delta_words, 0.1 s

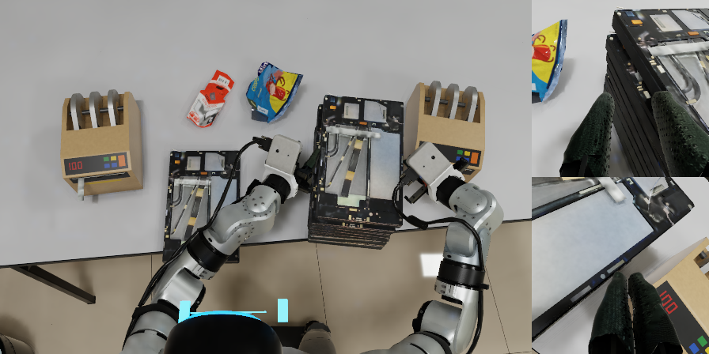R 270 786 374, -36 56 74, 71 -35 61, 0. L 80 788 396, 48 35 81, 88 -13 -46, 27. Camera 944, 1 92 40, 100 -1 0

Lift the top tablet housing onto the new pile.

R left 6 down 1 near 1 tipaway 0 L right 4 down 3 near 3 cw 2 tipright 1 open 2
